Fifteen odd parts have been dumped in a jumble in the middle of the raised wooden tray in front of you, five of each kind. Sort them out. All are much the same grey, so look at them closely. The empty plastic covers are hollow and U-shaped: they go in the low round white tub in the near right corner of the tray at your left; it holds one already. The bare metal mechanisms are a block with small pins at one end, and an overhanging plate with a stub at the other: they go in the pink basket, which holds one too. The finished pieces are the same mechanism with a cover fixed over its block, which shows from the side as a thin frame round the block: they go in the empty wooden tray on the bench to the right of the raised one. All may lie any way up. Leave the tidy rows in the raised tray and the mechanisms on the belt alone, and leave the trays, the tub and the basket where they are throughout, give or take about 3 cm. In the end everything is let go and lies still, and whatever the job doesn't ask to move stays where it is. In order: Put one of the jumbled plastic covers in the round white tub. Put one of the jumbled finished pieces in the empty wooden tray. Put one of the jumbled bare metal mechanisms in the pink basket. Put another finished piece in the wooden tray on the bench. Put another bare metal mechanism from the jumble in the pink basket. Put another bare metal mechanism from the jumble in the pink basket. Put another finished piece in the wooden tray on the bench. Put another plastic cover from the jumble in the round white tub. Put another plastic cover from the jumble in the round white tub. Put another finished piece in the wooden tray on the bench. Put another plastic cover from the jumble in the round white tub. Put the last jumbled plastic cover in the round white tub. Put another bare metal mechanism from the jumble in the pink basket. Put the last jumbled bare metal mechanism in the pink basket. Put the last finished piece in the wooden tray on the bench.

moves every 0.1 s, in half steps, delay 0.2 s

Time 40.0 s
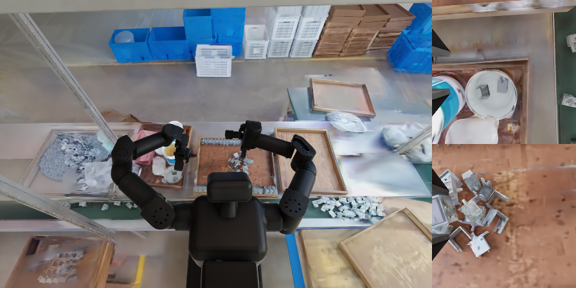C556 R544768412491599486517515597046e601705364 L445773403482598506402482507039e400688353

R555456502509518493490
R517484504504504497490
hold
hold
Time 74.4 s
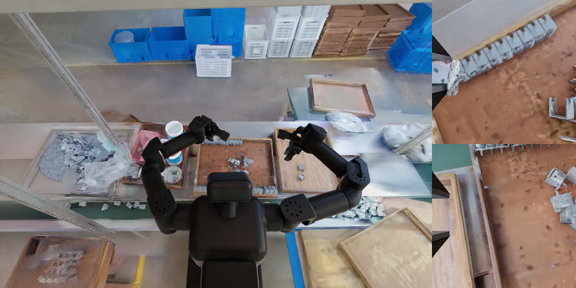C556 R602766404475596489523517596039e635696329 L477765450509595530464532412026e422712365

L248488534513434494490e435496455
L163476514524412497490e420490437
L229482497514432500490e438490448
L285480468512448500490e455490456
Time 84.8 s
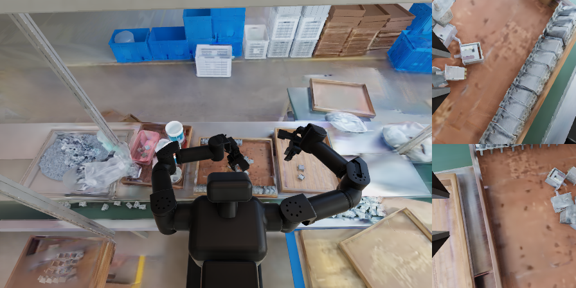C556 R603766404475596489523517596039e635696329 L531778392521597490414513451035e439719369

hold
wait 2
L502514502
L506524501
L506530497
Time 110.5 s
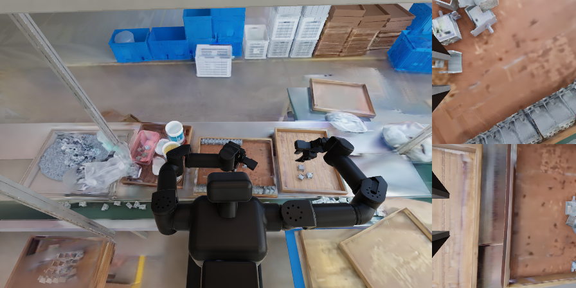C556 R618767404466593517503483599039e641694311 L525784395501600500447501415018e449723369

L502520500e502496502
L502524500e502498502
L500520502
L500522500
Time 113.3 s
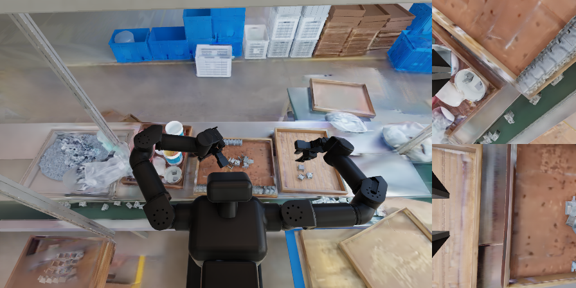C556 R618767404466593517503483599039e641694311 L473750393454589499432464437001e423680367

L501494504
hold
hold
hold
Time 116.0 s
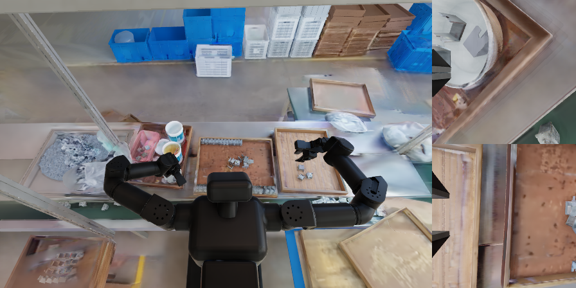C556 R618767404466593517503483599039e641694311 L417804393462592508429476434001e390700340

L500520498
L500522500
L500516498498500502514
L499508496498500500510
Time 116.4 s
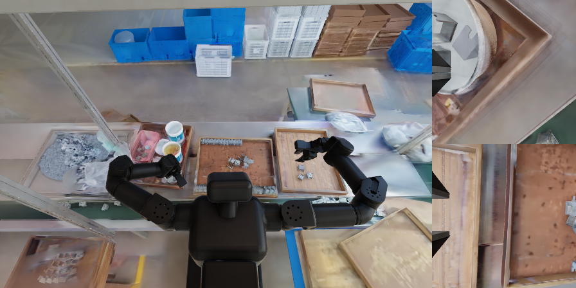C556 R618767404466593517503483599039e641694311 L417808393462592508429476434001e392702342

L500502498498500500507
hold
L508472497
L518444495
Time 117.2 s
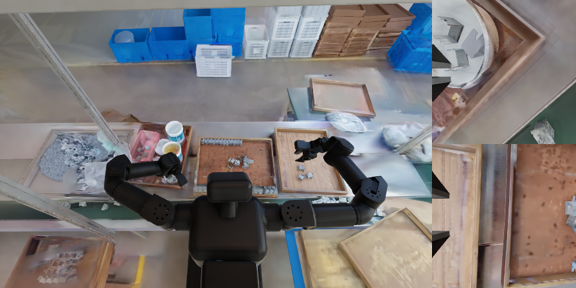C556 R618767404466593517503483599039e641694311 L419799392461592506429474434010e391698341

L568434537486532488518
L566434535484532490500
L566434537484530490500
L568436535484530490500
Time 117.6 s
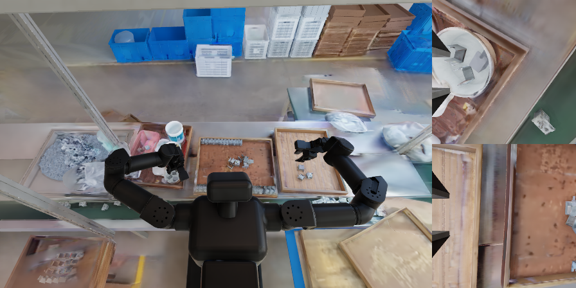C556 R618767404466593517503483599039e641694311 L431787395469595501415473455037e394693345

L568436535484530490500
L567438533484532490500
L538462525493518495500
L510486513
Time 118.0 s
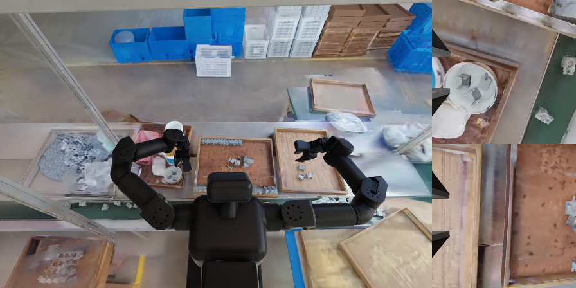C556 R618767404466593517503483599039e641694311 L446775400476597494405476480038e401688353

hold
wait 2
L512500510502498498500e507502507
L545504534507494495500e525508523
L593512559513490492500e553520543
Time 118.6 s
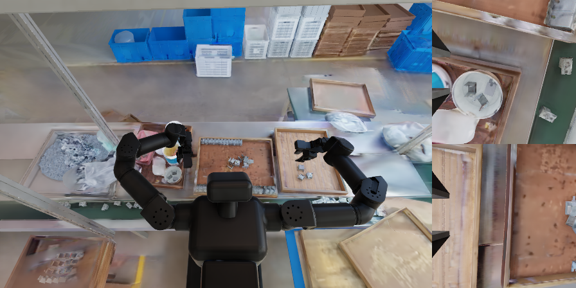C556 R618767404466593517503483599039e641694311 L447773403477597495405476480038e406687358

L642520575516486486500e579534557
L685526576517482477500e600548560
L716526566516480471500e613562556
L733524545511476466500e622570545
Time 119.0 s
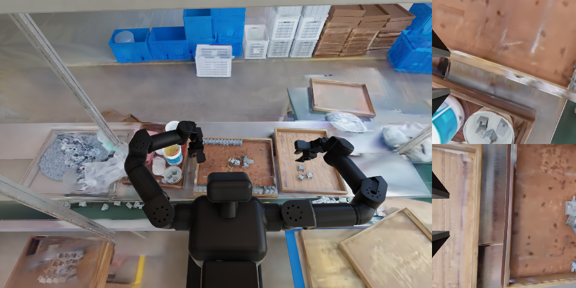C556 R618767404466593517503483599039e641694311 L474776418486599505406489467038e420693366

L732522523506472461500e623574529
L715518503501472462500e615572514
L680514488495474468500e601562502
L637510482494478475500e580548495
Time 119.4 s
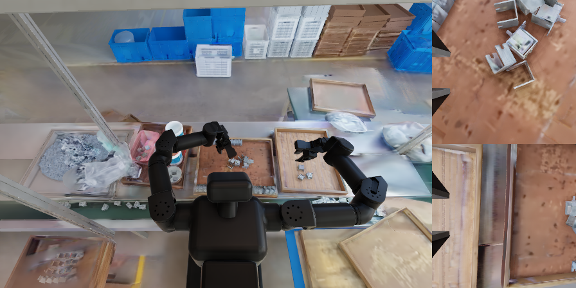C556 R618767404466593517503483599039e641694311 L520780425510599512415515449038e442705373

L581506484494486485500e546530493
L529502492497494494500e518512497
L506500499
hold
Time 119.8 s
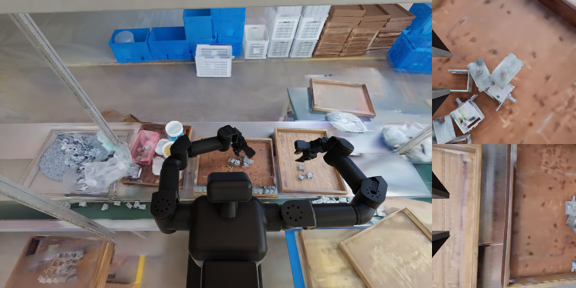C556 R618767404466593517503483599039e641694311 L539781423520597510423522440038e455713373

hold
hold
L505512503504500501477
L507524505507500505477
L508532499507502509485
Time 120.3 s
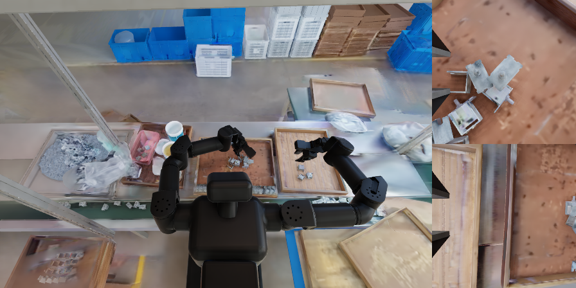C556 R618767404466593517503483599039e641694311 L539781423520597512424524440030e456713373

L506520499505502505500
L504518499
L503520504
L504524501
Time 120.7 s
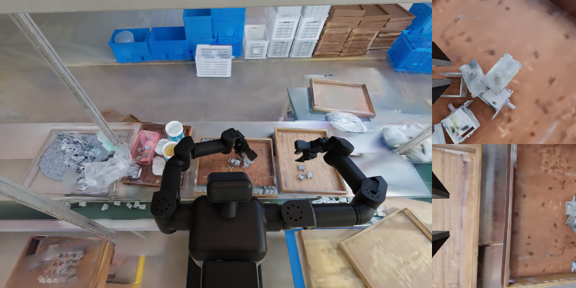C556 R618767404466593517503483599039e641694311 L540786424517597515422523441016e459714372

L504524501
L502524502
L502522500
L502514500
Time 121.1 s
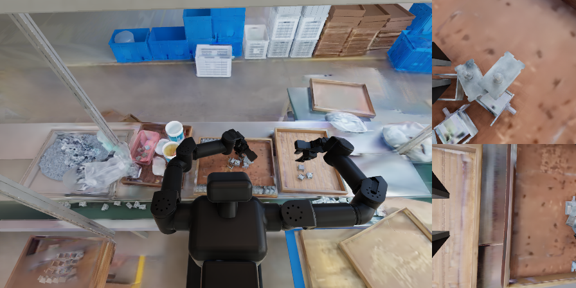C556 R618767404466593517503483599039e641694311 L541790425517597515422523441015e461716372

L502508498500500502485
L502506500500500502485e501514496
L502504498500500500493e499514496
L499508494
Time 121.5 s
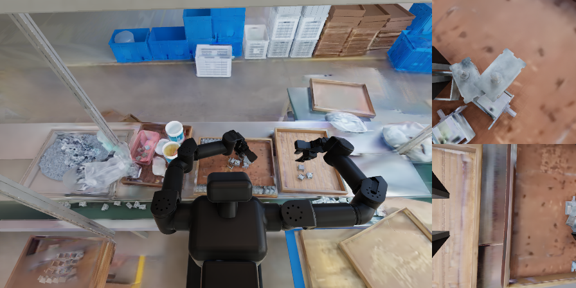C556 R618767404466593517503483599039e641694311 L541791425516597516422523442002e462717371

L499500494
L499492494
L499482496
L500474498
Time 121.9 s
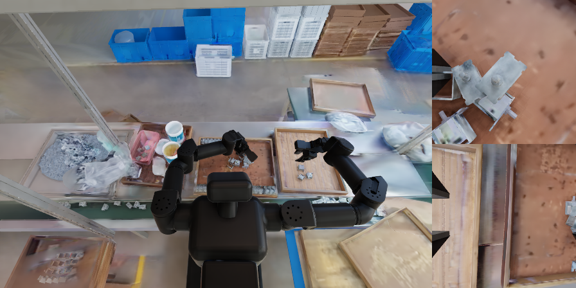C556 R618767404466593517503483599039e641694311 L541791425517597516422523441001e461717371

L500466502
L500464502
L500476502
L500490502
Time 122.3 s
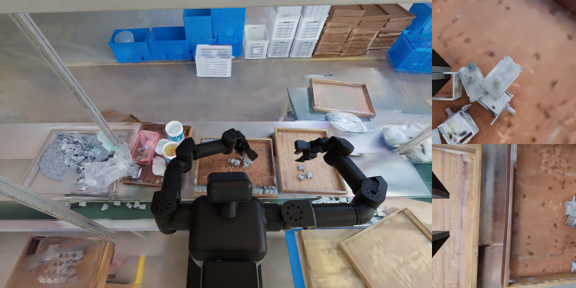C556 R618767404466593517503483599039e641694311 L541785424517597515422522441001e460716372

hold
hold
L500476500
L500456500
L463438495506488501500
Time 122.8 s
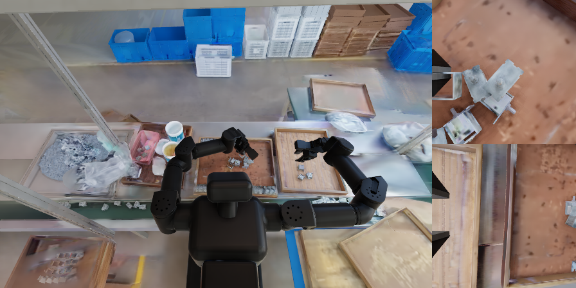C556 R618767404466593517503483599039e641694311 L541783424516598515422522441001e457714372

L421434485508476503500
L406432479508474503500
L410430477508474503500
L410430477508474503500
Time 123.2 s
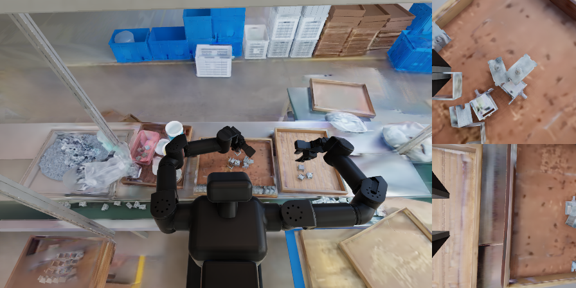C556 R618767404466593517503483599039e641694311 L527770422512597521432523431001e446709373

L410430479510474503500
L410432479510474503500
L408434477509474505500
L446460488507486503500
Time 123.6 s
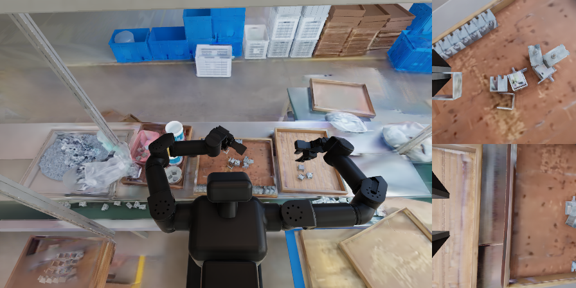C556 R618767404466593517503483599039e641694311 L508756417504596528447526419001e431703371

L488486498
hold
hold
hold
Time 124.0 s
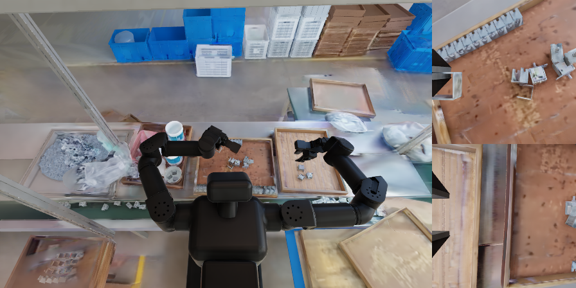C556 R618767404466593517503483599039e641694311 L501751415501595531452528417001e425700369

L492502503e496500499
L473504510e480500491
L444508516501498504500e459500482
L416512520503498506500e441498470
L394518519503500506500e423498457
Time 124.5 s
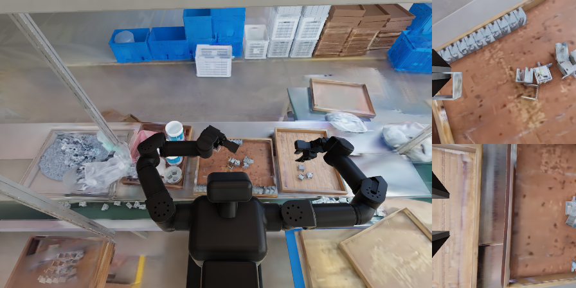C556 R618767404466593517503483599039e641694311 L495752417500595532452528417001e420700366

L375520514501498506500e413498442
L363522504501498506500e409496428
L357522492e407496414
L355524478498498502500e411496404
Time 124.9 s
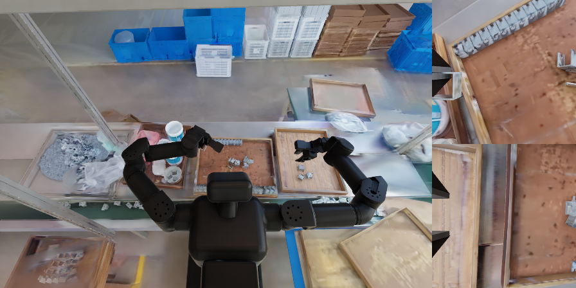C556 R618767404466593517503483599039e641694311 L471756421496594534450528418001e404699355

L359524464e420496394
L370522450496498501500e431496389
L381522442496498499500e443496385
L396520438497498496500e455496387
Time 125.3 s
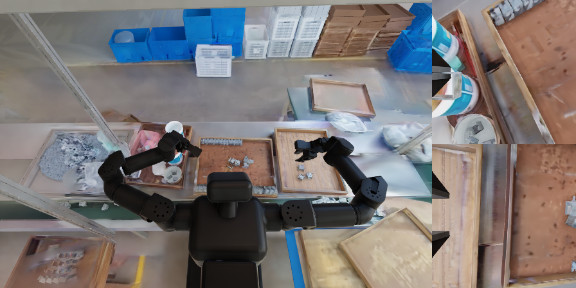C556 R618767404466593517503483599039e641694311 L442760414495594533450526417001e388698334

L414518434497498494500e467496394
L433514439497500494500e478496406
L448512445497498494500e487498423
L466508458e494498442
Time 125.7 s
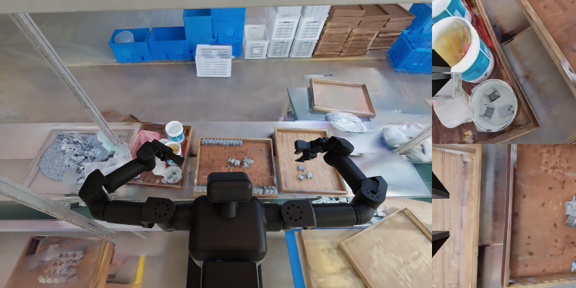C556 R618767404466593517503483599039e641694311 L424764401498595532451527417001e380698314

L482506474e497500466
L495502491e498500488
hold
hold
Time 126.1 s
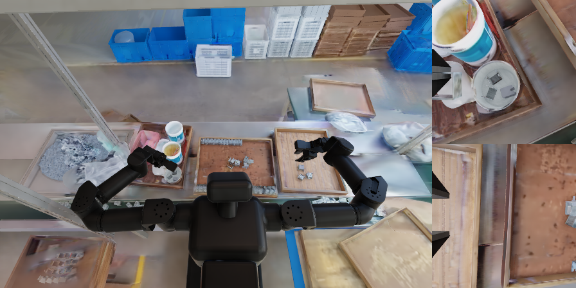C556 R618767404466593517503483599039e641694311 L419765396499595531453527416001e379697305

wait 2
L500512500
L500524500
L499532496
L499534496
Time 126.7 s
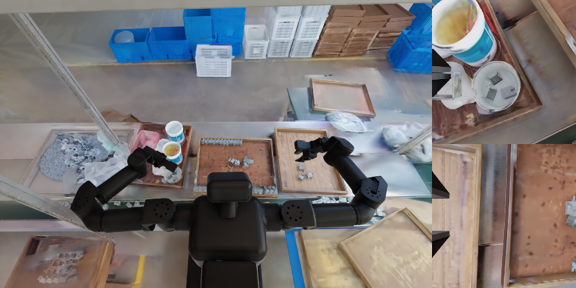C556 R618767404466593517503483599039e641694311 L419766396500595532452528417001e379697305

L500534498
L500532498
L500532498
L500530498
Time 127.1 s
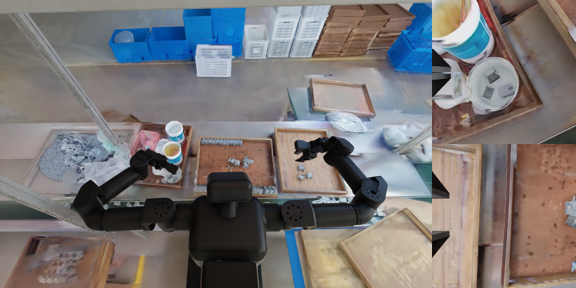C556 R618767404466593517503483599039e641694311 L419772396500595532452528417001e379698306

L499530496
L500532498
L500534498
L499534496
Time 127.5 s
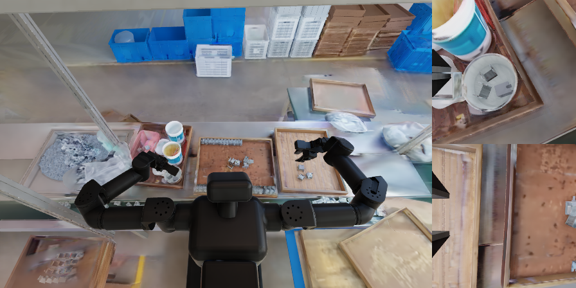C556 R618767404466593517503483599039e641694311 L419778396500595532452528417001e379699307

L499532496
L499532496
L500534498
L500532498
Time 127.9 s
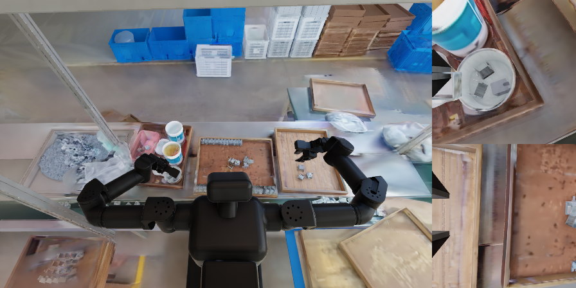C556 R618767404466593517503483599039e641694311 L419784396500595532452528417001e379700309

L499530496
L499530496
L499532496
L500534498
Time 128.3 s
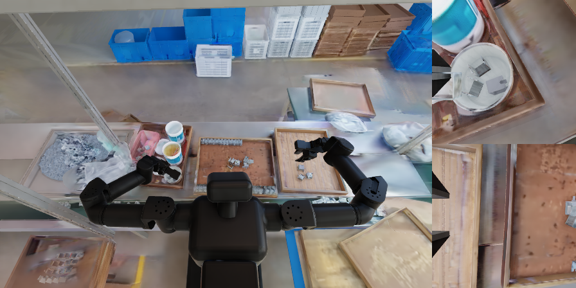C556 R618767404466593517503483599039e641694311 L419790396500595532452528417001e380701312

L500534498
L499534496
L499532496
L499530496
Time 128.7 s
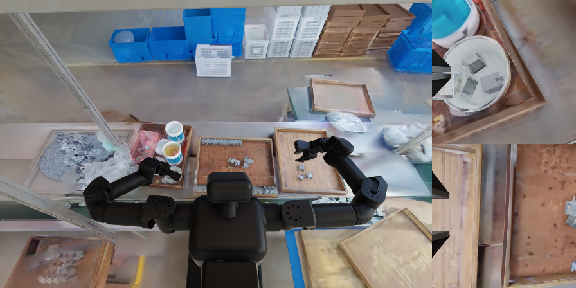C556 R618767404466593517503483599039e641694311 L419796396500595532452528417001e380702314

L500530498
L497532496
L497532496
L499528496
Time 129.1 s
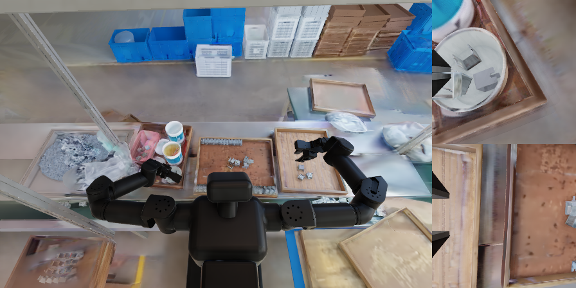C556 R618767404466593517503483599039e641694311 L419801396500595532452528417001e381704317

L500526498
L500526498
L499518496498500498514
L499510496498500498510
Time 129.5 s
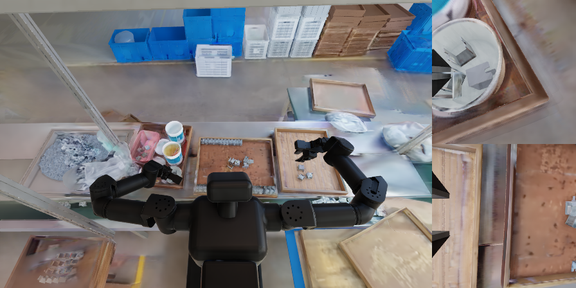C556 R618767404466593517503483599039e641694311 L419806396500595532452528417001e382705319

L498504498498500500507
L500504498
L501474492
L502444486
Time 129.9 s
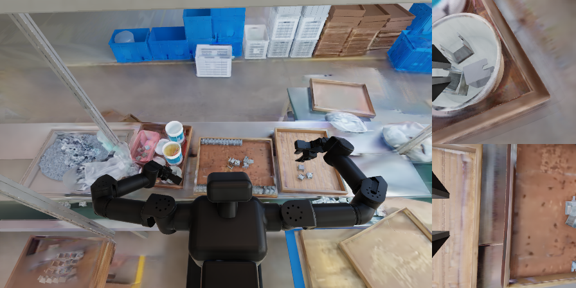C556 R618767404466593517503483599039e641694311 L419807396500595531452527417010e381705318

L500434498
L501442504
L531444516497514507528
L561442528490528512528
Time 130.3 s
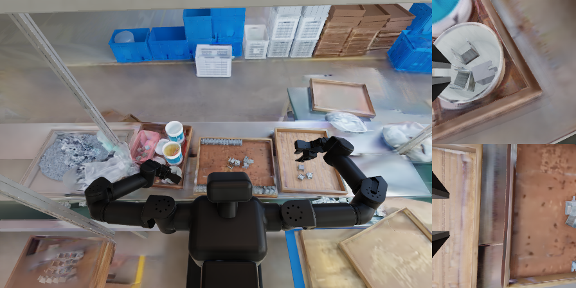C556 R618767404466593517503483599039e641694311 L419797393500596530452526416010e381702316

L578438537490534512518
L572438538490532514505
L572440534488532514500
L574440536488534512500
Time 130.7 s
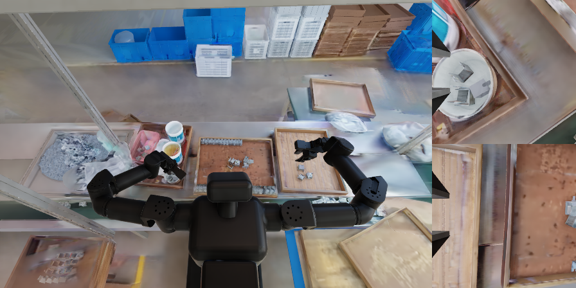C556 R618767404466593517503483599039e641694311 L432786397496598520433512427037e383701325

L572440536490534512500
L572440536490532514500
L542464524495518509500
L514484514
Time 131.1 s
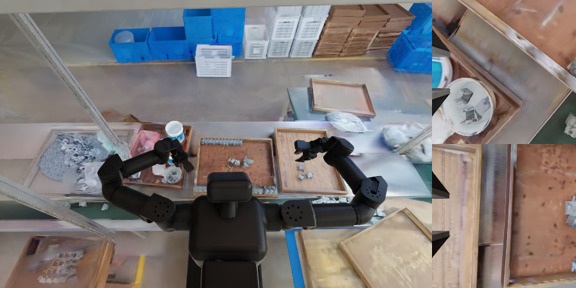C556 R618767404466593517503483599039e641694311 L447775403490599511417498445038e389699339

hold
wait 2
R493500507e499500506
R477496525503504504500e497498519
R450494548505508507500e493498535
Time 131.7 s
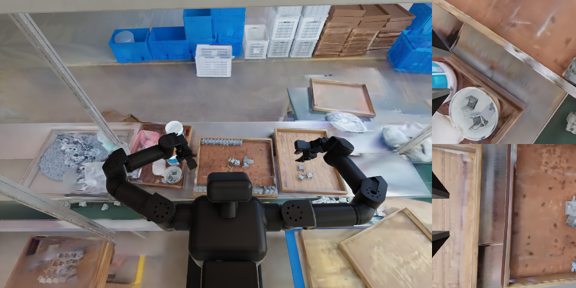C556 R618767404466593517503483599039e640694313 L449773404490599512415497447038e392698343

R429492565505510507500e487496552
R404494574505512509500e481496567
R386498577503514510500e473498579
R373504571499514506500e466500586
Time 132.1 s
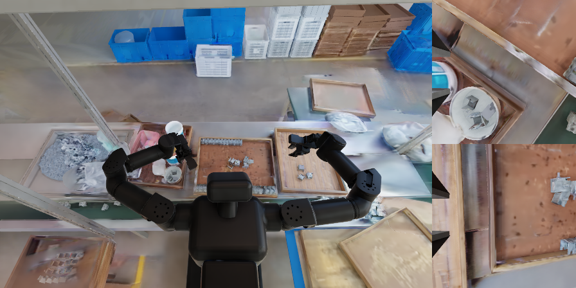C556 R605765417463589524513479597039e637694322 L449773405489599512415497447038e392698343

R359512559497514505500e457500591
R350522540494514503500e449502592
R353530515490512497500e440504589
R355536491487508492500e434506586
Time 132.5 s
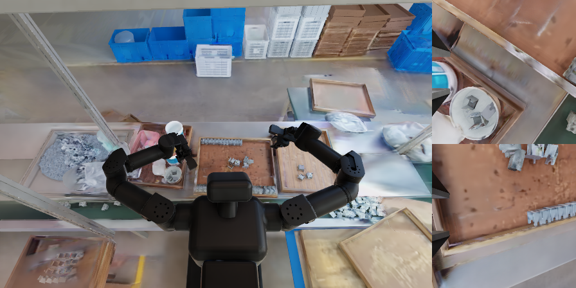C556 R578767430463589528528481594039e629694339 L449773405489599512415497447038e392698343

R364538471486504488500e429508579
R376538451486500484500e425510571
R394534438485496480500e426510561
R409528432487492480500e429510553
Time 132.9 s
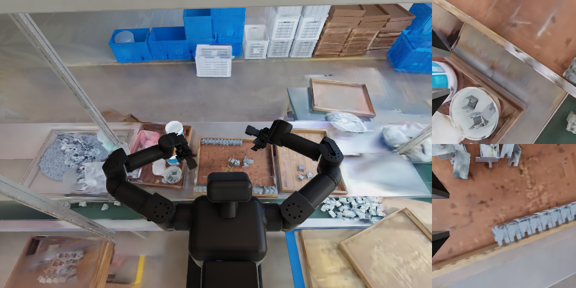C556 R552775426473594521532488594039e616695355 L449773405489599512415497447038e392698343

R428522436489490481500e437510541
R445516441491490483500e446508532
R463510455494492487500e459506522
R476506471495494493500e476504514
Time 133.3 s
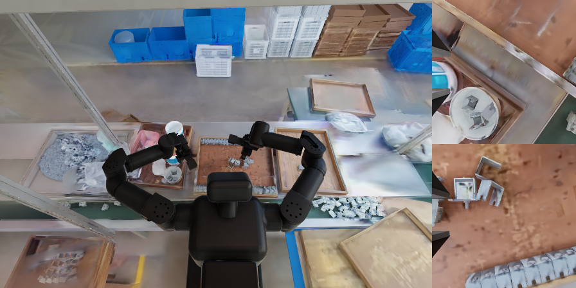C556 R537780413487598512526492596039e604696364 L449773405489599512415497447038e392698343

R490504489e491504505
R495502497
hold
hold
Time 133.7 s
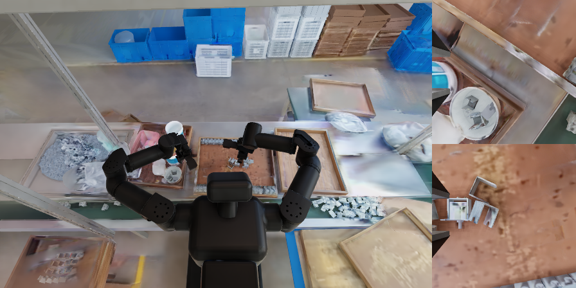C556 R535781409489599510523493597039e600697366 L449773405489599512415497447038e392698343

hold
R498512500500500498521
R496524501499500494521
R498532500499500492514
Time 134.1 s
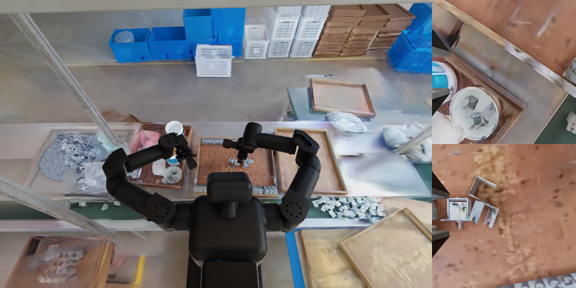C556 R534781409490599510523493597045e599698367 L449773405489599512415497447038e392698343

R498532500499502492500
R498532500497502494500e475494512
R495528497497500494500e477488511
R505522505
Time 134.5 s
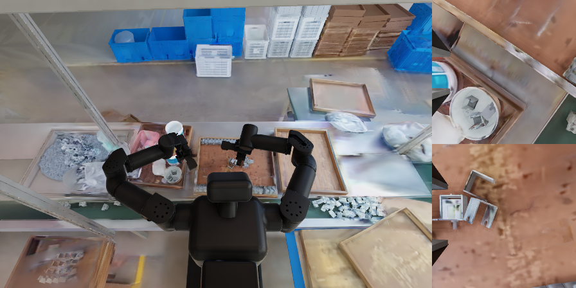C556 R533788409494599508524494597059e595700368 L449773405489599512415497447038e392698343

R500522502
R500516500
R498516500
R498520502
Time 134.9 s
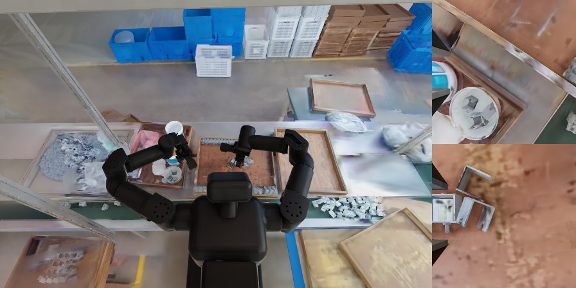C556 R534792410497600509524493597059e592699369 L449773405489599512415497447038e392698343

R500518500e494496503
R500510498500500500477e494490503
R500502502500500500477
R500500502500500500485
